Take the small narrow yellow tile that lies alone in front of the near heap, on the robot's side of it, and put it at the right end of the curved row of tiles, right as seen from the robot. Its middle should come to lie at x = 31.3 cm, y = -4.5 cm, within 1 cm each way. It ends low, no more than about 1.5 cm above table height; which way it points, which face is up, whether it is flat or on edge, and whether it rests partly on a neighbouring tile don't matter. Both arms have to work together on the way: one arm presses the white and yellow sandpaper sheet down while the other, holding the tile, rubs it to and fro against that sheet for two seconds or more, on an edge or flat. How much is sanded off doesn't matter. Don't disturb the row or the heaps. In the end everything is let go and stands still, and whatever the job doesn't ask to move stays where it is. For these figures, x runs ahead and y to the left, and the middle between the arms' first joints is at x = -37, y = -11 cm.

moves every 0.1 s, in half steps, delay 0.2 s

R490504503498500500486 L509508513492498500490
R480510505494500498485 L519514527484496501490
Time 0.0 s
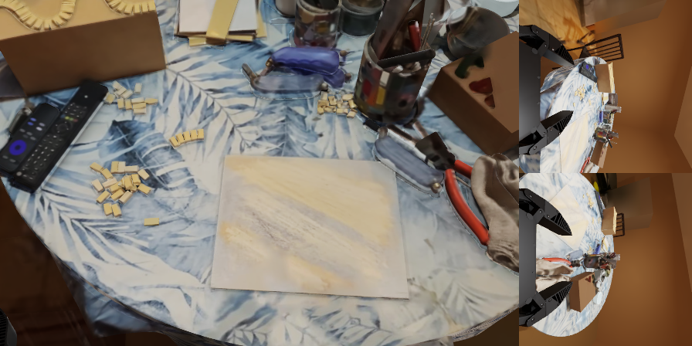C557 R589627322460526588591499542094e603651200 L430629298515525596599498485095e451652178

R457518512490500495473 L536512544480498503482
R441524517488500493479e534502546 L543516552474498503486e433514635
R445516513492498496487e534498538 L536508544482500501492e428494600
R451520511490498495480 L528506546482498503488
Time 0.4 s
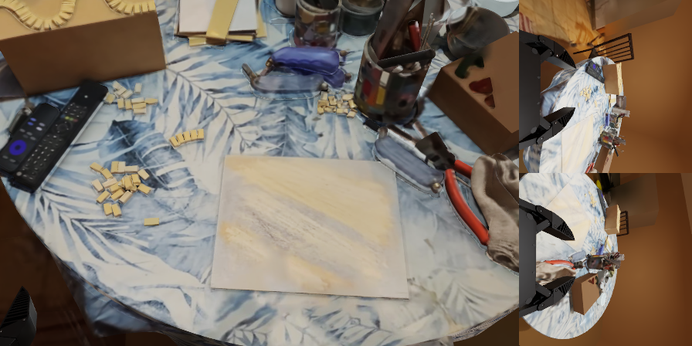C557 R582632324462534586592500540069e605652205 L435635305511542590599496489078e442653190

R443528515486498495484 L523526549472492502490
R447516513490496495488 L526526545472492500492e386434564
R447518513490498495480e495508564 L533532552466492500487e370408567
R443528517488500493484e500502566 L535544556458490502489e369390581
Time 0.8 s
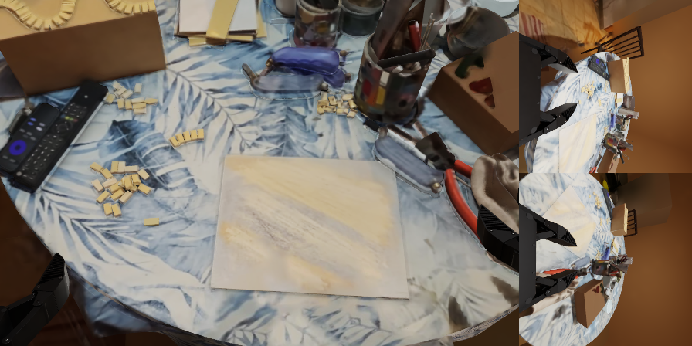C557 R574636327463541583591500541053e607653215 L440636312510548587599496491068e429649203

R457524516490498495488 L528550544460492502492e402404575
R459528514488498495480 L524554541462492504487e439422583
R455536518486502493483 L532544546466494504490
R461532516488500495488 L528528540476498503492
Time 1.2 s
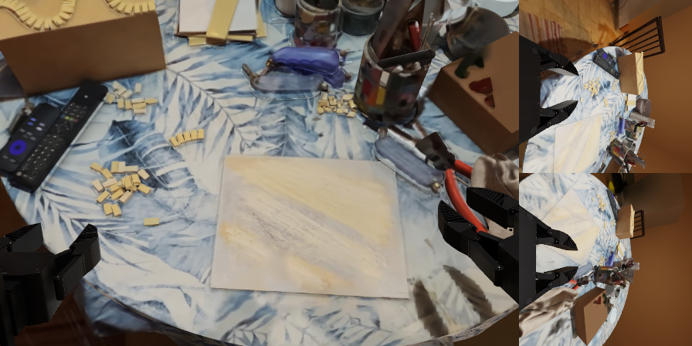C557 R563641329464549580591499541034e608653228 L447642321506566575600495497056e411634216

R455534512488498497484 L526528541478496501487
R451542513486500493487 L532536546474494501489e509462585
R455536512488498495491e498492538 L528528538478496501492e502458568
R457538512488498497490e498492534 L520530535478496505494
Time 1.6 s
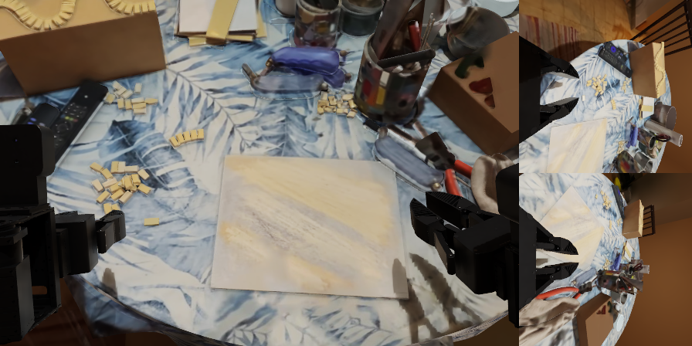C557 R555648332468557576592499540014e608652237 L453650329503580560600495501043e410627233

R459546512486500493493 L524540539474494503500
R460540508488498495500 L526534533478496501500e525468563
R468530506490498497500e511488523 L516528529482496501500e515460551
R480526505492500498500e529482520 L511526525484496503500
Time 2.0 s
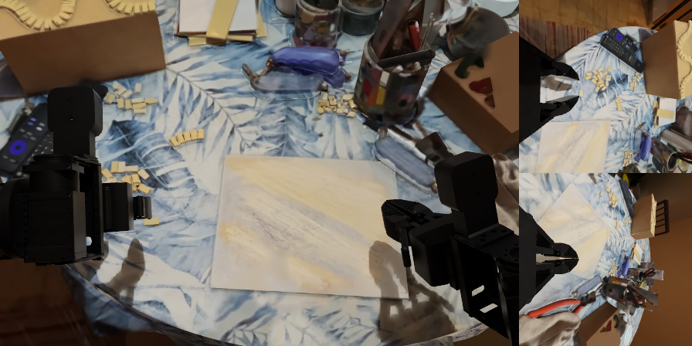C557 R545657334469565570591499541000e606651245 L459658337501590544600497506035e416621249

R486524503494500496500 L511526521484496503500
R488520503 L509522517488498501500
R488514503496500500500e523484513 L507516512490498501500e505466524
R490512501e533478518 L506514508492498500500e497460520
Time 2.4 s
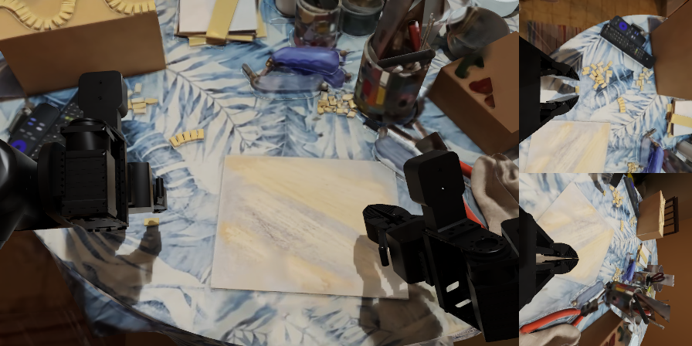C557 R542661335471568567592499540000e607650248 L462663341499594535600499508035e419616256

R500510502 L495504510
R496508500498500498500 L496506506496498502500
R496508502e521484515 L502508506494498502500
R492508502498500500500e525480515 L504510506e501468516
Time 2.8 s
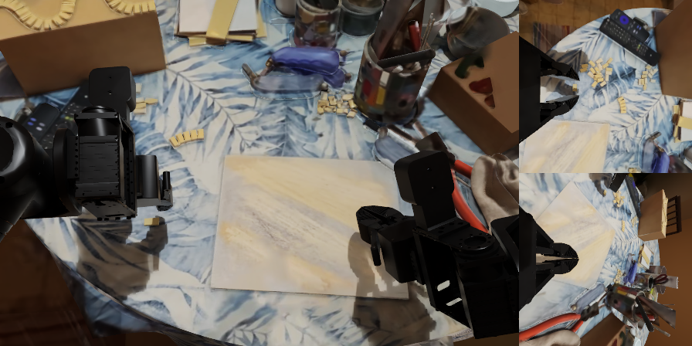C557 R541663336471569566592500540000e611647250 L463665343498595530600499509035e420611260

R496510500496498498500 L504510506496500502500e497462514
R496508500 L494506506496500504500
R500504502 L500504504
hold
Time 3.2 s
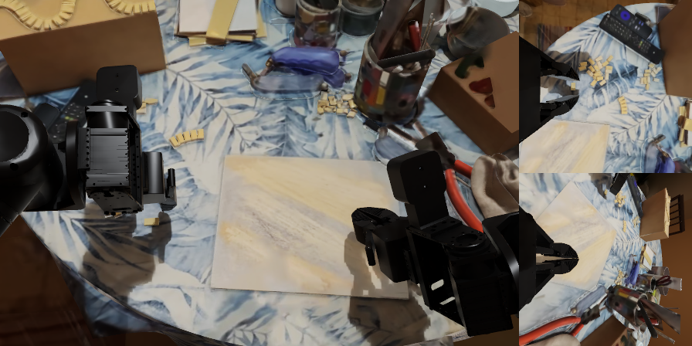C557 R539664336471570565591500540000e614645252 L464667344498596527600500510035e421607262

hold
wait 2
L498512496500502500500
L498522494500506500500
L496524492498506500500
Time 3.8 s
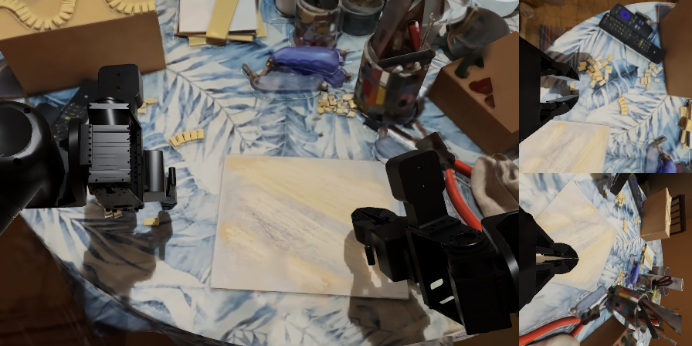C557 R539665336471570565591500540000e614645253 L464667344498596526600500509035e421607263

L496520494
L496518496500502500500e494488500
L498518496500504500500e494486500
L494512502
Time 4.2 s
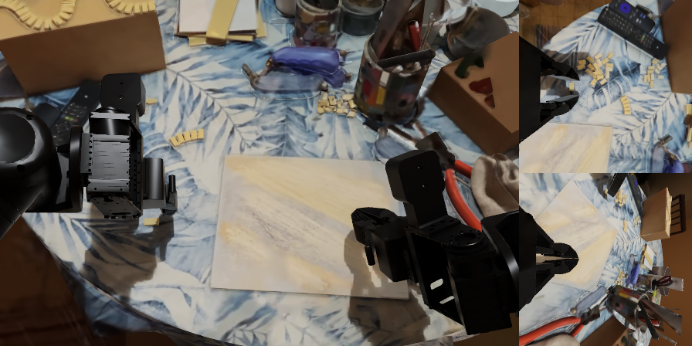C557 R539665336471571565591500541000e614645253 L464672343500597526600499506035e421607263

L496508502
L498510500500502502500
L500512498
L500510498498502500495
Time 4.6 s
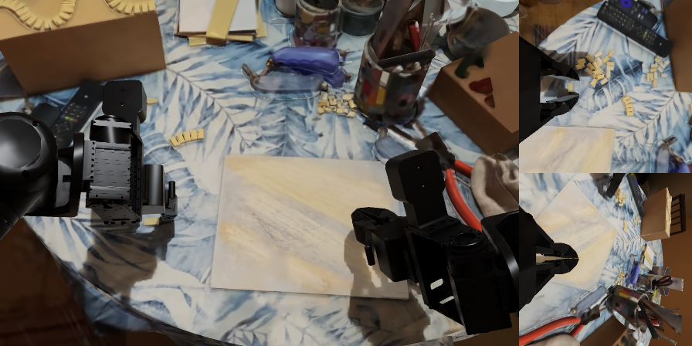C557 R539665336471571565591500540000e614645253 L463673343499596526600500504035e420606262

L500508498498502500495
L498504498500500500467
L496504498500500500469
L492506498500500502479
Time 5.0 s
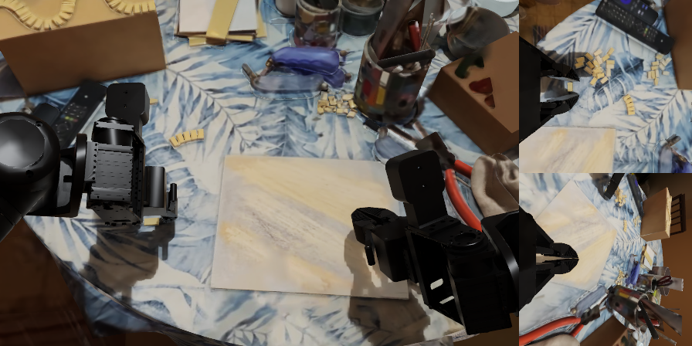C557 R539665336471571565591500540000e614645253 L464674343500597526600499503027e421606263

L494506498500498502481
L494506498500498502481
L496506498498500502481
L496506498
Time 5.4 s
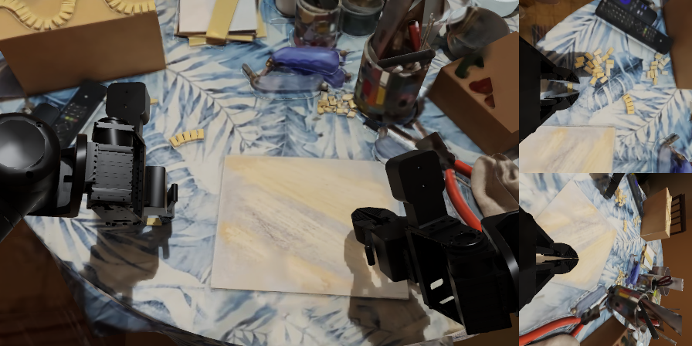C557 R539665336471571565591500540000e614645253 L464674343500596527600499503020e421606263

L496506498
L496506498
L496506498
L496506498
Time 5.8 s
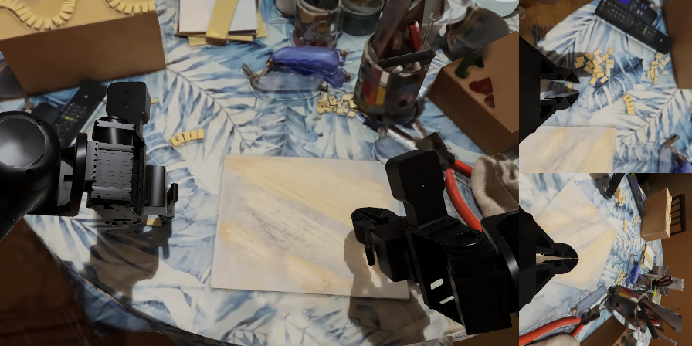C557 R539665336471571565591500540000e614645252 L464674343500597526600499502020e421606263

L496506498
L496506498
L496506498
L496506498
L496506498
L496506498
L496506498
L496506498
R502504500 L498496498504502500490
R502508498 L500486498508506498490
R500514496 L524470501516514495490
R500516498 L548454507527520491490
R500516498e516492497 L564460507529524490490
R502518498e518492497 L570470506529524492490
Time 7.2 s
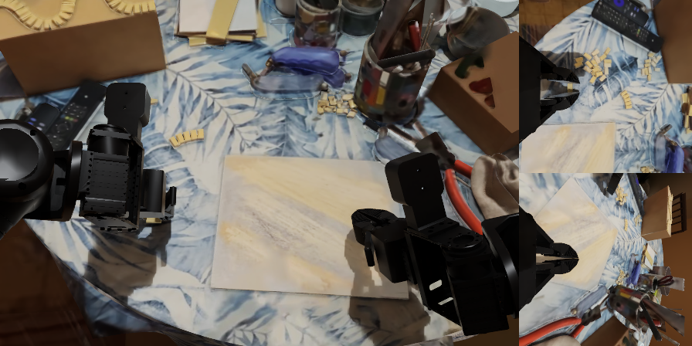C557 R540667336471570565592500540000e614645252 L466671344503594534600498496020e418606260

R502518496 L574480506527524491490
R500518496 L574484504527524491490
R500516498 L572490504529524492490
R500514498 L576494504527524489490e503538482
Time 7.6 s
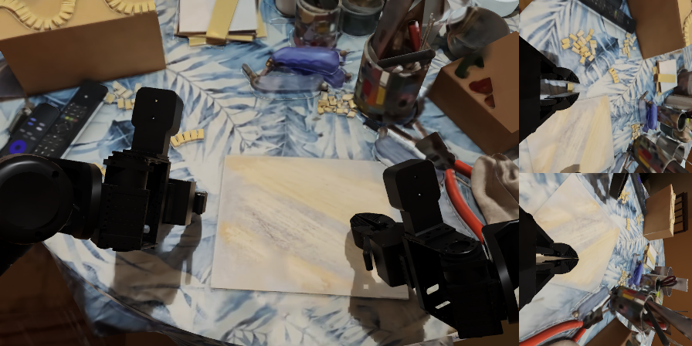C557 R540670336471570565591500540000e616644251 L479665346516584551597496477020e416609256

R502510496 L572500502525522491490e507540484
R502508496 L566502502523520491490
R502506498 L548502499516514493490
R500504498 L538508498512512495490
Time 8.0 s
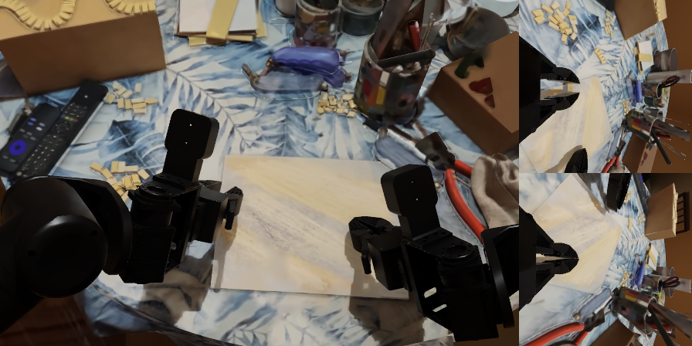C557 R540672336471570565591500540000e616645250 L493665348529572563592497461020e416615253

L534510500512512495490
L530510498510510497490
L526508497508508496490
L522504499506506496490
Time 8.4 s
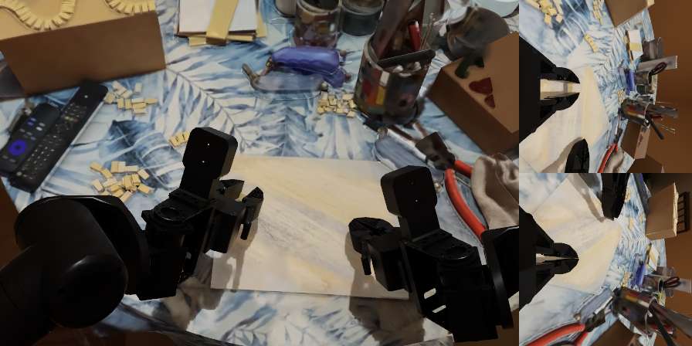C557 R540672336471570565591500540000e616645249 L500666348537564567588498453020e416618252

R500502500 L518504497506506496490
L514500499504504498490
L510504497502502498490
L508506500504504498490
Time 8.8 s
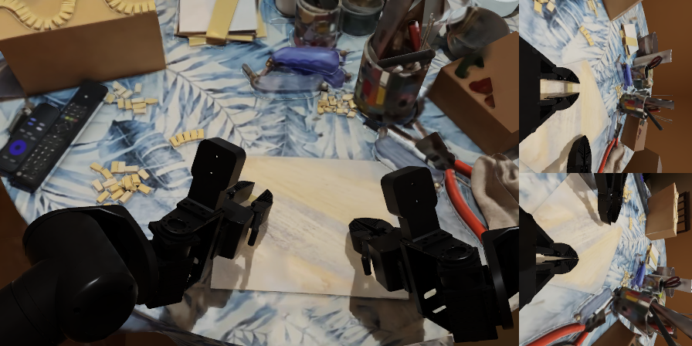C557 R540673336471570565591500540000e617645249 L503668348541560568586499449020e417620251

L508510498506506498490
L506508498504504498490
L504504496
hold
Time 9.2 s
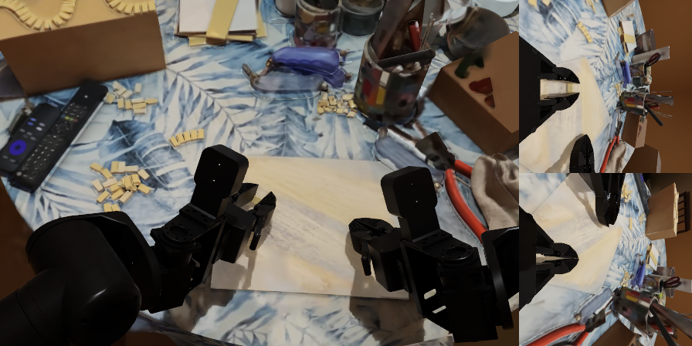C557 R540673336471570565591500540000e617645249 L505670348543558569585500447020e417621250

hold
L504496500
L504496500
hold
R500504500 L510504495
R500510500 L519510489
R500510498 L521512487
R502508496 L519508489
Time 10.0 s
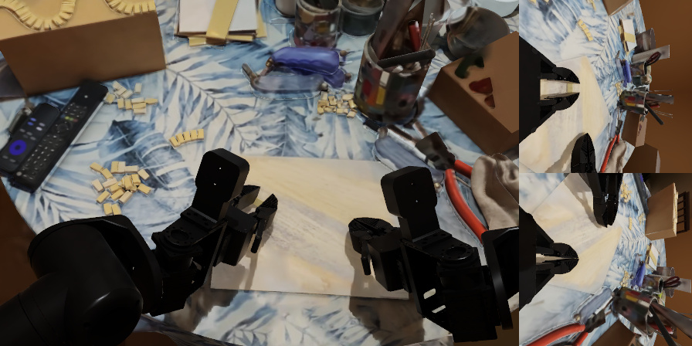C557 R539673336471570565592500540000e617645249 L506670348544558569585500447020e417622250

R502508496 L504506496
R502508496 L494506502
R502508494 L481504509
R502508494 L475504513
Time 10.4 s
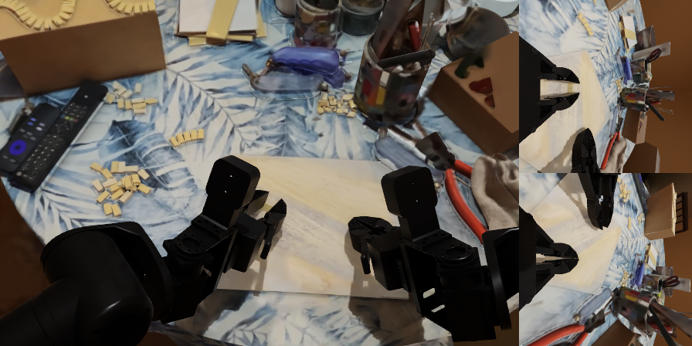C557 R539673337471570566592501540000e617645249 L509671347544557569584500446020e418623250

R502508496 L469506516
R502508496 L471506514
R502508496 L473506515
R502508496 L475506513
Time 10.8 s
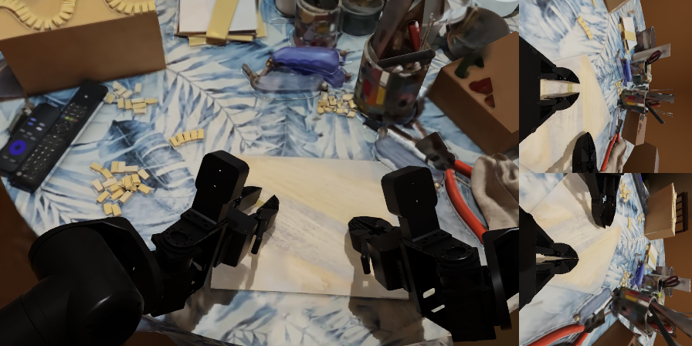C557 R539673337471570566592501540000e617645249 L505671349545557569584499446020e417622249

R502508496 L488506503
R502508496 L500506496
R502508496 L513506489
R502508496 L521506483
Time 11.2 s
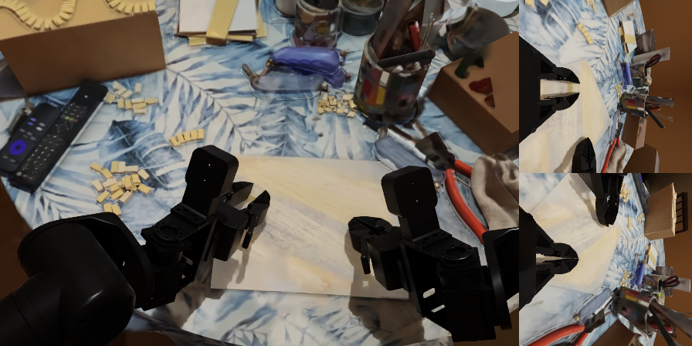C557 R539673337471570566592501540000e617645249 L503671350544557570585500447020e417621249

R502508496 L523506481
R502508496 L523506483
R502508496 L521506485e510516497
R502508496 L519506485e510516497
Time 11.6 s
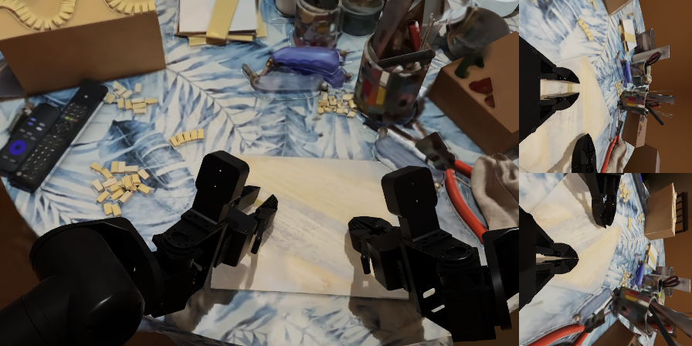C557 R539673337471570566592501540000e617645249 L506671348544557570585500447020e417622249

R502508496 L504506492
R502508496 L492506502
R502508496 L482506507
R502508496 L473506513
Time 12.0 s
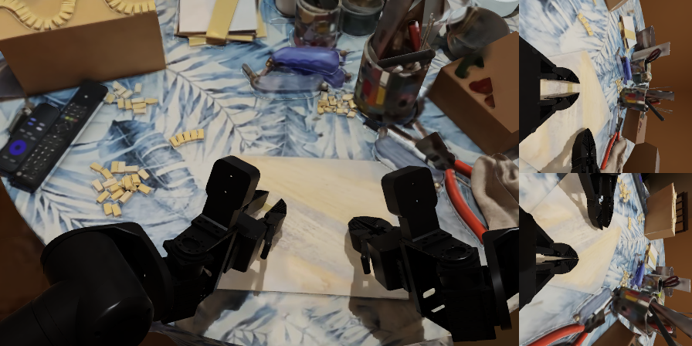C557 R539673337471570566592501540000e617645249 L509671347545557569584500446020e418624249

R502508496 L469506516
R502508496 L471506516
R502508496 L473506515
R502508496 L475506513
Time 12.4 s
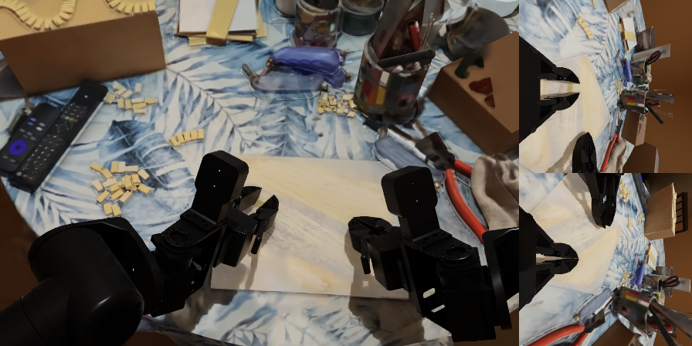C557 R539673337471570566592501540000e617645249 L505671349545557569584499446020e417623249

R502508496 L488506503
R502508496 L500506496
R502508496 L511506489
R502508496 L519506483
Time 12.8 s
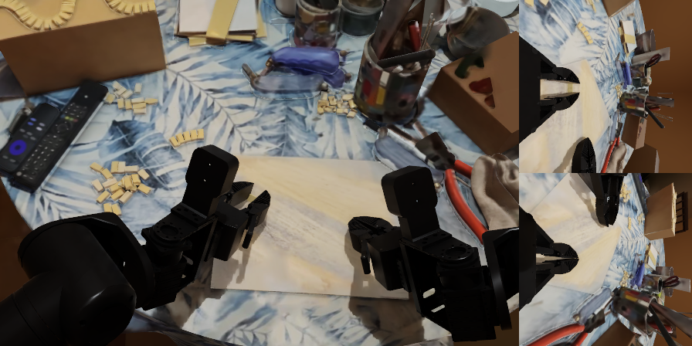C557 R539673337471570566592501540000e617645249 L503671350544557569584500446020e417623249

R502508496 L525506481
R502508496 L525506481
R502508496 L521508483
R502508496 L517508485
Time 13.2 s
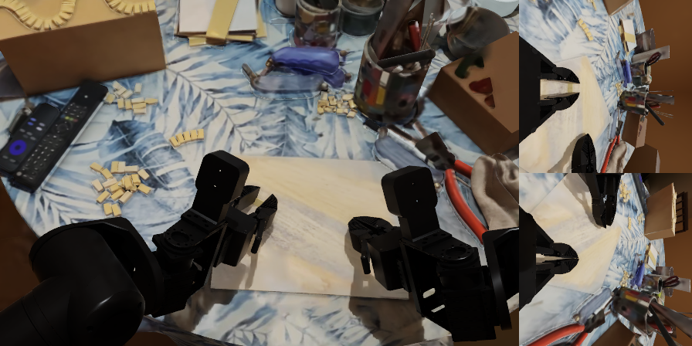C557 R539673337471570566592501540000e617645249 L506671348544557570585500447020e418624249

R502508496 L504508494
R502508496 L494508500
R502508496 L484506507
R502508496 L477506511
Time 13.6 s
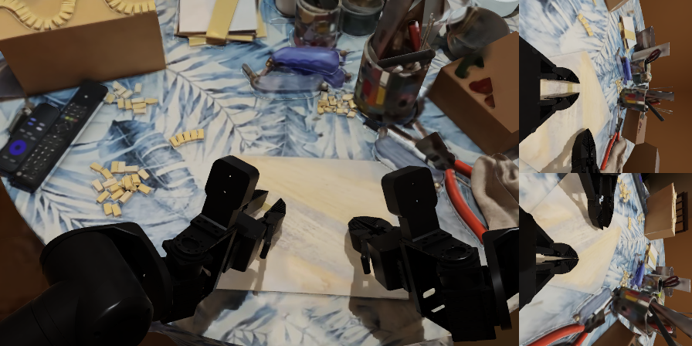C557 R539673337471570566592501540000e617645249 L508671347544557570584500446020e418624249

R502508496 L477508511e498504494
R502508496 L479508509e498506494
R502508496 L484508505
R502508496 L484506505
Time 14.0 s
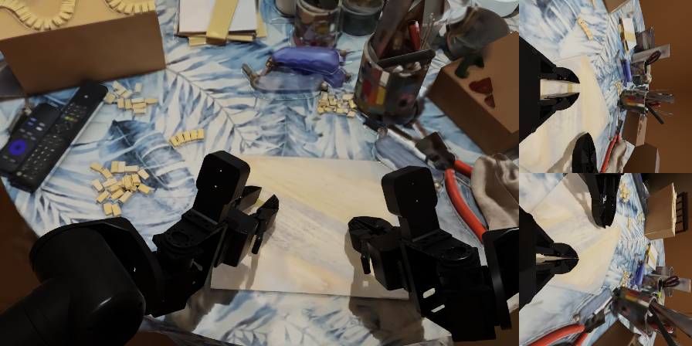C557 R539673337471570566592501540000e617645249 L506671349544557569584500446020e418624249

R502508496 L484506505
R502506496 L484506507
R502504496 L481506509
R502504496 L482506507
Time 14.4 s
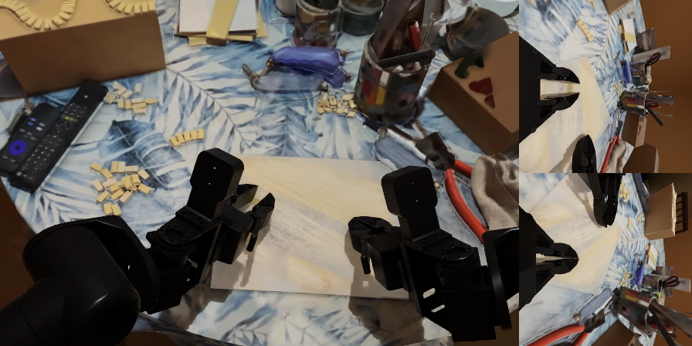C557 R539673337471570566592501540000e617645249 L504671350545557569584499446020e418624248

R502504496 L486506505
R500504496 L490506501
R500504496 L492506502
R500504498 L492506502
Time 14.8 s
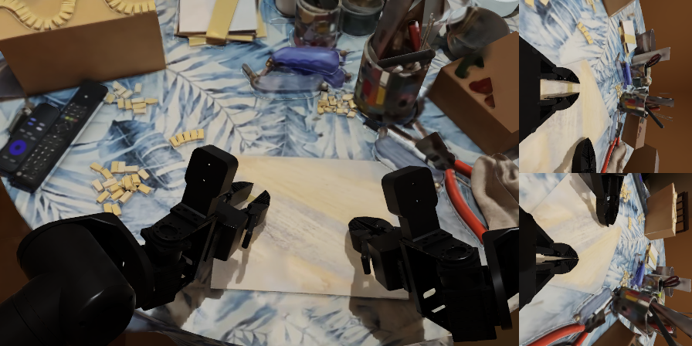C557 R540673336471570565592501540000e617645249 L503671350545557569584499446020e417623248

R500504498 L494506502
R500504498 L494506500
R500504498 L494506500
R500504498 L496504500
R500504498 L496504500
R500504498 L496504500
R500504498 L496504500
R500504498 L496504500
R500504498 L498504500
R500504498 L498504500
R500504498 L498504498
R500504498 L498504498
R500504498 L498504498
R500496498 L498496500498504504490
R500490496 L496488502498508506490
R504470496 L491472520497516514490
R504450496 L488458535495524520490
